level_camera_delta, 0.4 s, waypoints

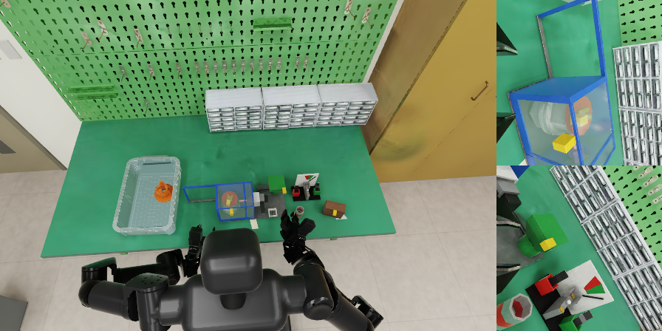R 179 1268 522, -2 35 94, 87 46 -16, 37. L -204 1274 452, 16 47 87, 98 0 -19, 59. Camera 1425, -1 85 53, 100 1 0

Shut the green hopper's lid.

R496496500501499501499 L500500500500500500501
